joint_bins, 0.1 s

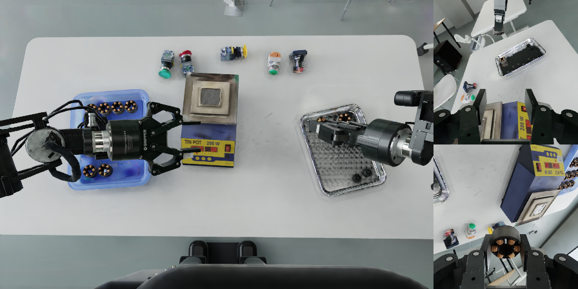R joints 93 -69 -28 111 -48 14 1, 362 -194 230, 45 57 -68, -26 82 51, 35. L joints -90 51 33 -103 -55 -30 12, 328 64 251, 19 -89 -41, -90 0 -43, 51. Camera 135 1 859, 28 3 -96, 2 -100 -3

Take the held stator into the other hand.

128 126 129 132 127 124 133 63 131 124 125 129 130 123 122 148
